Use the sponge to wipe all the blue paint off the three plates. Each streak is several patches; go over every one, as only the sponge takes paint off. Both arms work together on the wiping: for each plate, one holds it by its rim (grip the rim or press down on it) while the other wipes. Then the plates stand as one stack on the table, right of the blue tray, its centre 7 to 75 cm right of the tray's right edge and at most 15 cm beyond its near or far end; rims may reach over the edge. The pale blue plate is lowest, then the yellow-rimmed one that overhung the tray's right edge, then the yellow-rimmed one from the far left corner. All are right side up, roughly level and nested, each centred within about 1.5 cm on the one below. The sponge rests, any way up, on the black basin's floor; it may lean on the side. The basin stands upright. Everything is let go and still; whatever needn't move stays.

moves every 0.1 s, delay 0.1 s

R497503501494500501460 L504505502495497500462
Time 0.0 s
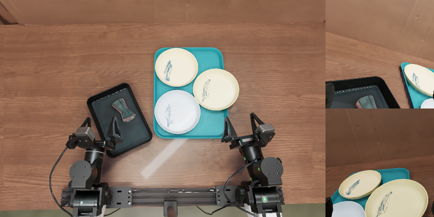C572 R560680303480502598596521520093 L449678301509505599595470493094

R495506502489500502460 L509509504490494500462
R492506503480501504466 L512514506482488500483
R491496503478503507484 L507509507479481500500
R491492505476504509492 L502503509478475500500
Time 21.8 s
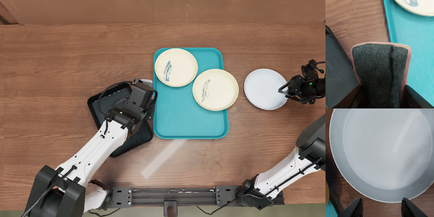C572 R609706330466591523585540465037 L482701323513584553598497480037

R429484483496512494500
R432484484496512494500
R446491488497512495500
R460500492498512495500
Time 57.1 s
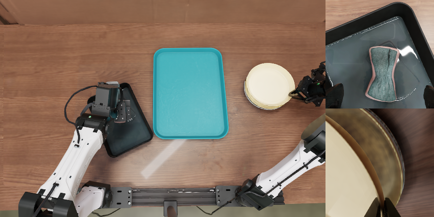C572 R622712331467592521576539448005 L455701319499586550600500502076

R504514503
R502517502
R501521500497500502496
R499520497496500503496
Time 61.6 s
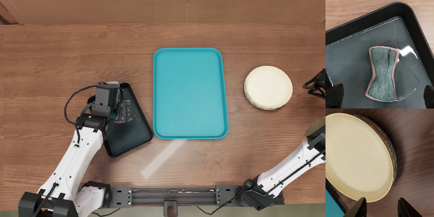C572 R630697331467592521576539448031 L455701319499586550600500502076

hold
hold
hold
hold
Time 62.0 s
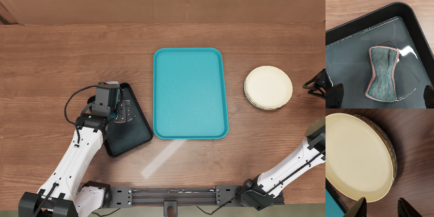C572 R630697331467592521576539448031 L455701319499586550600500502076

done
